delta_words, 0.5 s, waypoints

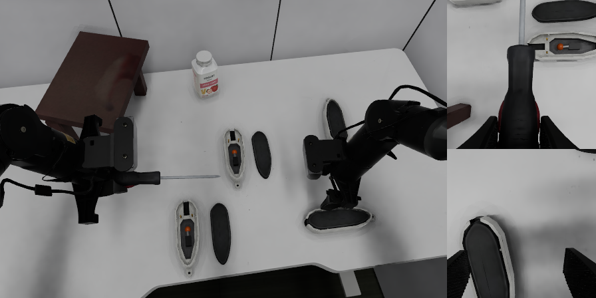R 204 605 276, -21 98 -6, 8 7 99, 72. L -174 494 243, 29 93 22, 9 20 -98, 32. Camera 693, 0 86 52, 100 0 0

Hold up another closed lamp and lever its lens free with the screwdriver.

R right 21 down 1 near 32 tipaway 3 ccw 10 tipleft 3 open 1 L right 0 close 14
